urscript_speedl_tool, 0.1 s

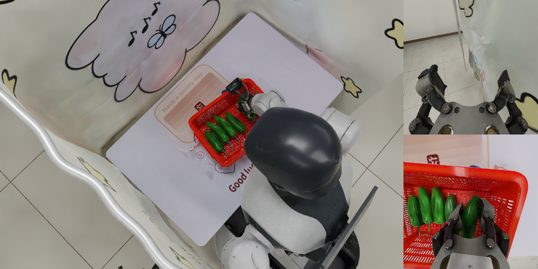R 170 1522 555, -34 87 35, 73 1 69, 34. L -203 1266 -62, -45 27 85, 89 -1 47, 121. Camera 1608, 0 97 26, 100 0 0

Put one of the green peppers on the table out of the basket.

speedl(in_tool([0.143, 0.148, -0.146, 0.12, 0.12, -0.18]), a=5) # right
rq_move(194) # right
speedl(in_tool([0.000, 0.000, 0.000, 0.00, 0.00, 0.00]), a=5) # left
rq_move(0) # left
